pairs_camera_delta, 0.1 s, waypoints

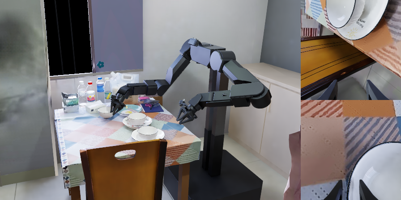R -260 90 1936, -44 86 -24, -85 -33 41, 20. L 166 119 1597, -73 69 -4, 50 57 65, 33. Camera 796, 0 -94 -34

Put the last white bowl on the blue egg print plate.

R: position x=+0 y=+3 z=+1 rotation rx=+0.5 ry=-0.1 rz=+0.0 grip=-20 | L: position x=+0 y=-2 z=+1 rotation rx=+0.7 ry=-0.4 rz=+0.0 grip=+1
